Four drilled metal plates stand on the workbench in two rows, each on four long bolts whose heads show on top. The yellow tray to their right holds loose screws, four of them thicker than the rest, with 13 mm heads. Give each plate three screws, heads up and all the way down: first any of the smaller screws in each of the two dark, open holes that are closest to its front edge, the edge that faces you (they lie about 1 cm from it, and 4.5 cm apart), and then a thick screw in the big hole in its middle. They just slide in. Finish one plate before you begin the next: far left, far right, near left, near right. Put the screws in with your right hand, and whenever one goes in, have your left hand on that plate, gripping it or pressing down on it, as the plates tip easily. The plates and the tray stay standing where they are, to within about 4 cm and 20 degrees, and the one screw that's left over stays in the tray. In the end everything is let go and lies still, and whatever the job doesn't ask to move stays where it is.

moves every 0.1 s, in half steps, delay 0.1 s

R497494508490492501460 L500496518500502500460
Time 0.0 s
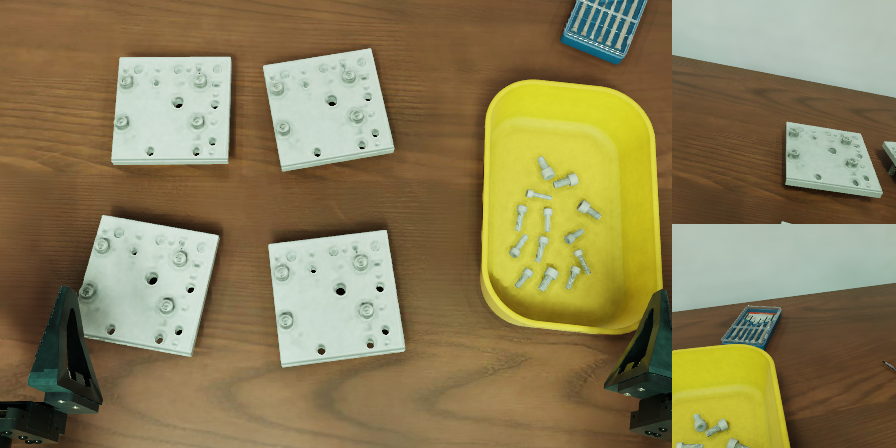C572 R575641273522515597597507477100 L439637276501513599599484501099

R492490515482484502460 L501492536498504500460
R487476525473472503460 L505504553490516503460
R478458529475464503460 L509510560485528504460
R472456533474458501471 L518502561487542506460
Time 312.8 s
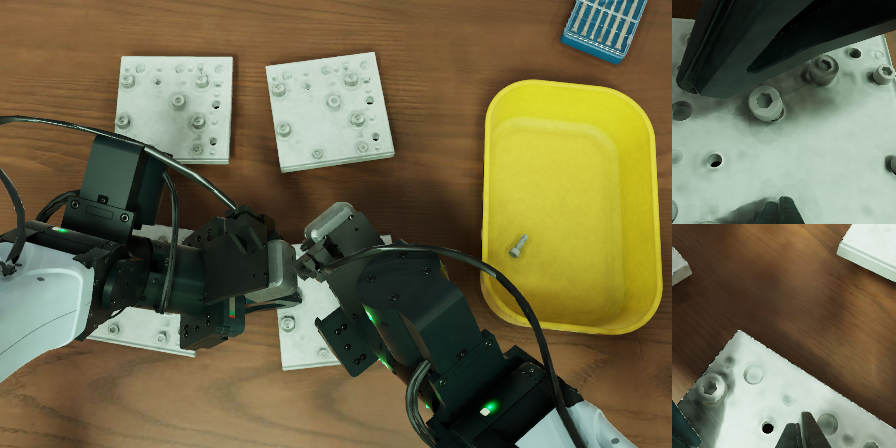C572 R502667288455569557578498563000 L493672282580560498505489401000

R513532479490502497500 L486526498496496512500
R513532479490502497500 L486526498496496512500
R513532479490502497500 L486526498496496512500
R508526483492500497500 L486526498496496512500
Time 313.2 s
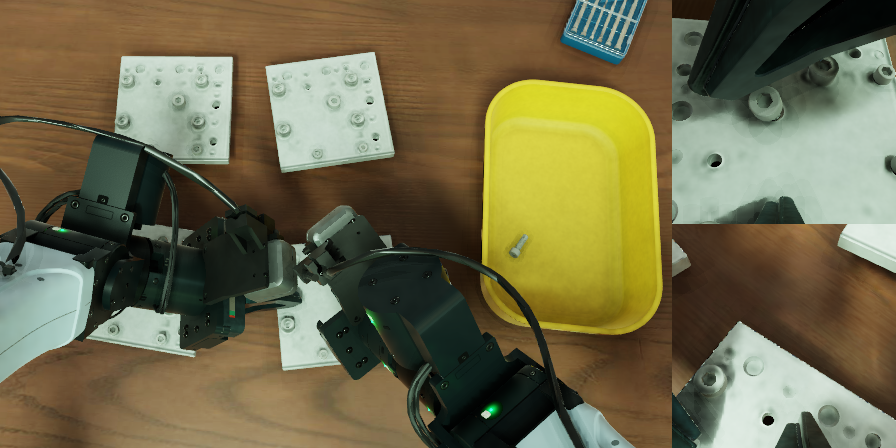C572 R503668287456571556578499563000 L493672282580560498505489401000

R505516491494500497500 L486526498496496512500
R503510494 L486526498496496512500
R501510496 L486526500496496512500
R501510496 L486526500496496512500
R502508496 L488526500498496512500
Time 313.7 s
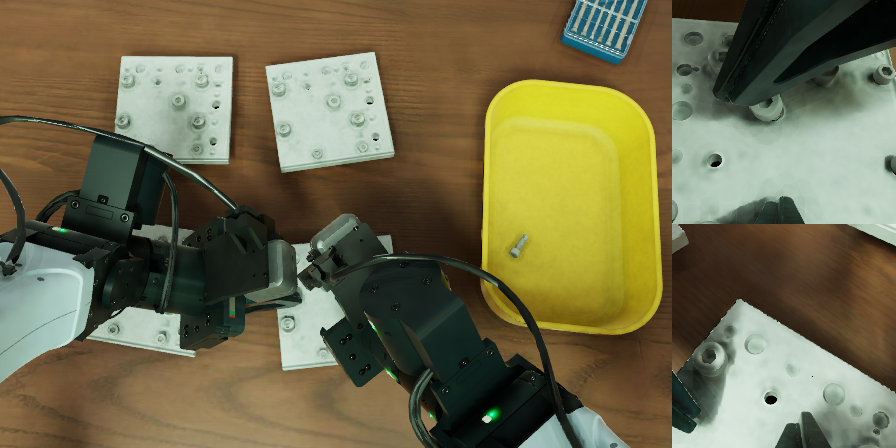C572 R504670286457572555578499563000 L493672282580560498505489401000

R502504498 L488526500498496512500
R502502498 L486526498496496512500
L486526498496496512500
L486526498496496512500
L486526498496496512500
R503502494 L486526500496496512500
R505500491 L486526500496496512500
R507500489 L488526500498496512500
R510496485 L488526500498496512500
R510488487 L486526498496496512500
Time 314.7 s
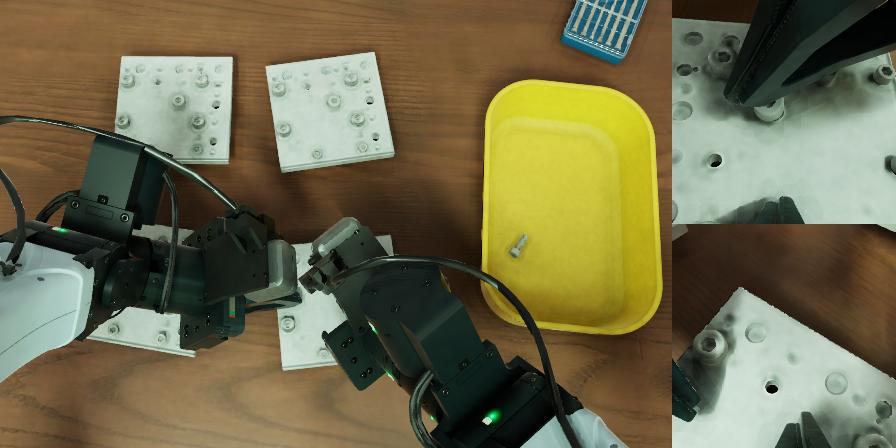C572 R505672284458574553578499563000 L493672282580560498505489401000

R505470493 L486526498496496512500
R505458493505500505500 L486526498496496512500
R505446493507500507500 L486526498496496512500
R508442487507500507500 L486526498496496512500
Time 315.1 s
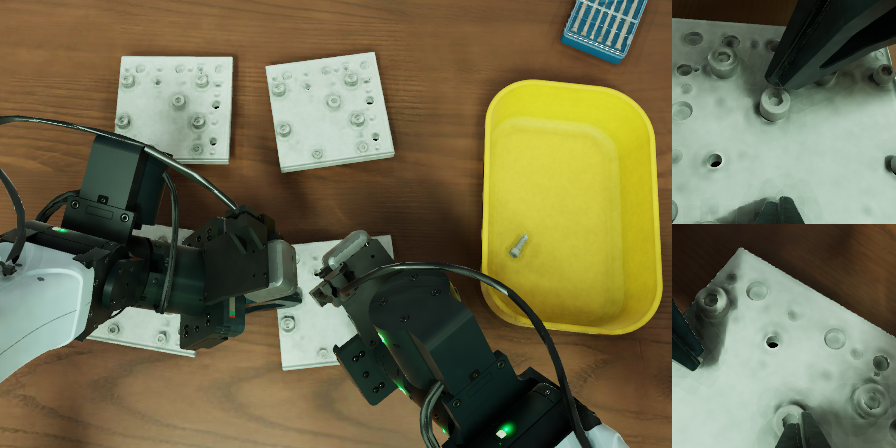C572 R507669281459575552578499563000 L493672282580560498505489401000

R514444482507500507500 L486526500496496512500
R512458483507500507500 L486526500496496512500
R507470489507500507500 L488526500498496512500
R505480493505500505500 L488526500498496512500
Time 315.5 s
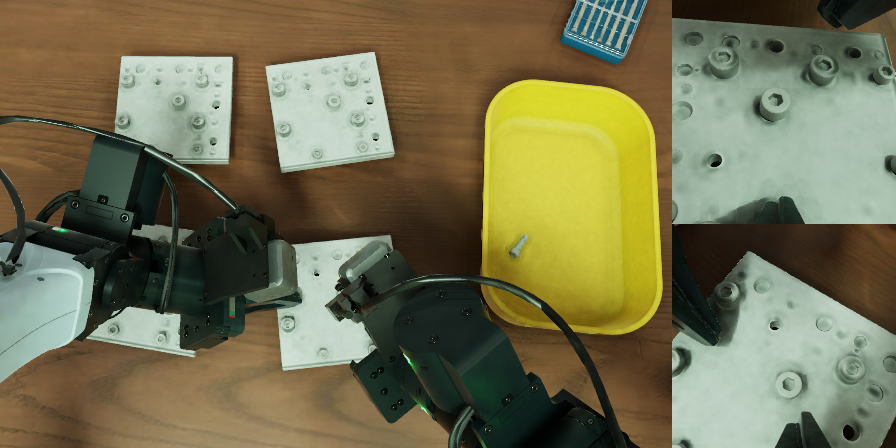C572 R510664277458574553578499563000 L493672282580560498505489401000

R505484495 L486526498496496512500
R500480500505500505500 L486526498496496512500
R498482502505500505500 L486526498496496512500
R496484503505500505500 L486526498496496512500
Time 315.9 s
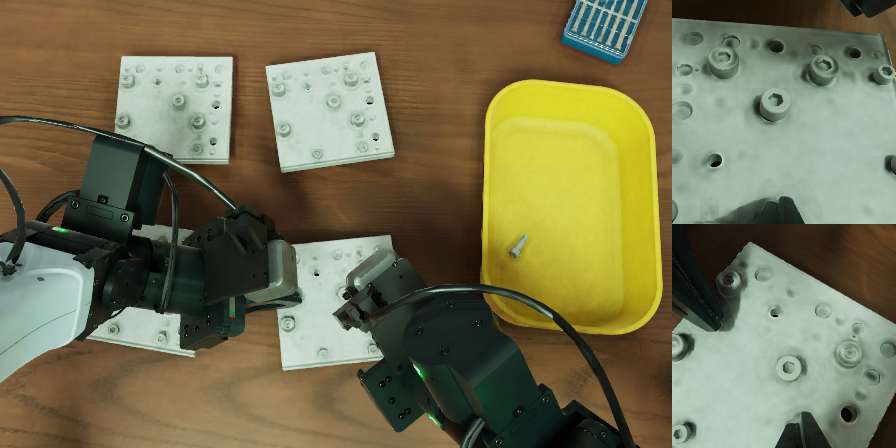C572 R511664277458574553578499563000 L493672282580560498505489401000

R496484503505500505500 L486526498496496512500
R496484503505500505500 L486526498496496512500
R495482505505500505500 L486526500496496512500
R496486503503500504500 L486526500498496512500
R496490503 L488526500498496512500
